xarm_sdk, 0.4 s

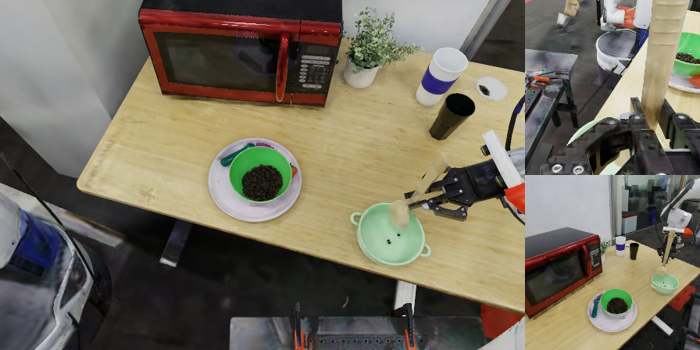R 384 -88 180, -12 91 -40, 99 14 1, 20. Camera 82 233 889, 46 -1 -89, -1 -100 0
arm.set_servo_cartesian([383.8, -88.3, 179.8, 178.8, -66.4, 99.2])
arm.set_gripper_position(191)

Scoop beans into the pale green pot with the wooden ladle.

arm.set_servo_cartesian([391.2, -90.0, 212.7, 180.1, -42.3, 97.8])
arm.set_gripper_position(0)
